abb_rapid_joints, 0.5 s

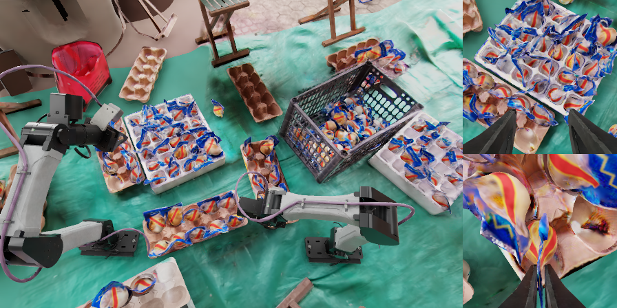R joints 77 93 58 -61 14 89, 95 -169 78, 21 -15 -97, -21 -97 10, 6. L joints -2 69 79 -66 16 23, 283 341 292, 52 -30 -80, -50 -87 0, 46. Camera -132 -14 966, 47 -1 -88, 3 -100 2
T_ROB_R: MoveAbsJ [76.7,93.0,58.5,-61.2,13.8,88.8], vmax, fine, tool0;
T_ROB_R: g_MoveTo 6.5;
T_ROB_L: MoveAbsJ [-2.4,68.8,79.0,-66.5,16.2,22.6], vmax, fine, tool0;
T_ROB_L: g_MoveTo 46.0;

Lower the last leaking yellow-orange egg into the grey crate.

T_ROB_R: MoveAbsJ [77.5,90.5,59.7,-64.3,13.7,89.4], vmax, fine, tool0;
T_ROB_R: g_MoveTo 0.5;
T_ROB_L: g_MoveTo 47.1;
